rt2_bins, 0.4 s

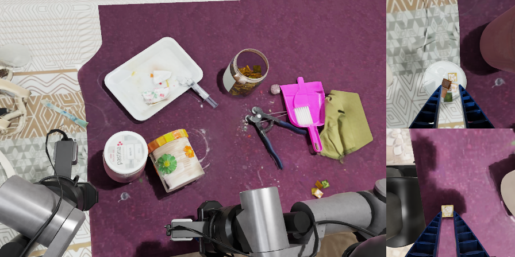R 164 35 30, 0 25 -97, 100 0 0, 18. L 255 316 54, 26 1 -97, 2 -100 0, 28. Camera 156 190 859, 30 -18 -94, -5 -98 17

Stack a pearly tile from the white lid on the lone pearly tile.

0 128 131 123 129 126 127 227 129 126 124 128 128 130 187
